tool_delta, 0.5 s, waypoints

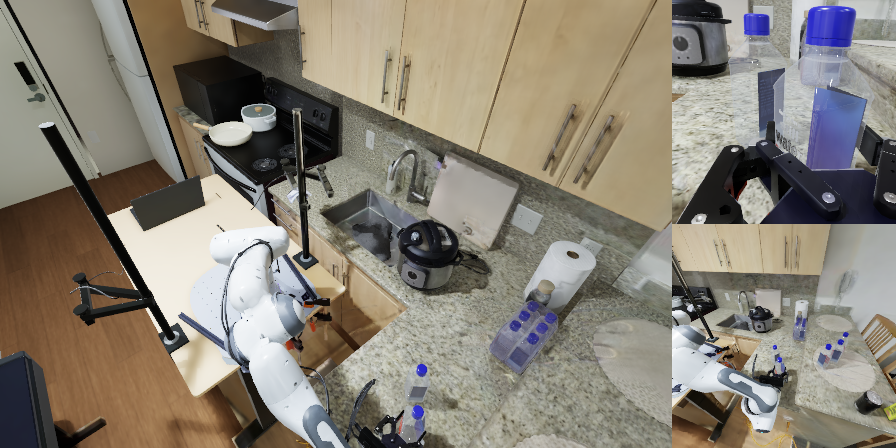R 229 1106 369, 70 7 71, 72 -2 -70, 73. Camera 1353, 0 66 75, 100 0 0

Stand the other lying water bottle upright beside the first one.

R493494507502499503460
